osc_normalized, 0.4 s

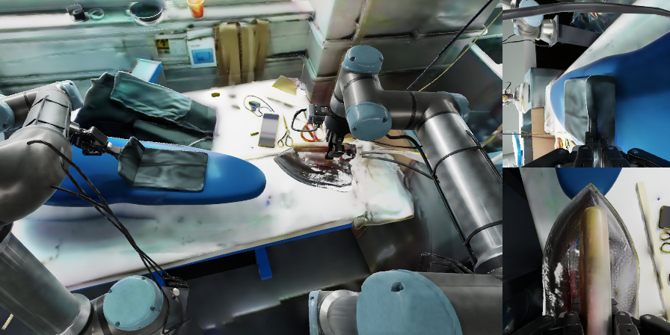R 416 -164 268, 0 0 -100, 100 3 0, 30. L 421 474 212, -2 -85 -52, 1 52 -85, 9. Camera -126 40 972, 56 2 -83, 5 -100 1

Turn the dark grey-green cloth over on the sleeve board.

[0.000, 0.000, 0.000, 0.000, 0.000, 0.000, 0.99, 0.001, 0.065, -0.051, -0.015, 0.000, -0.001, 0.99]
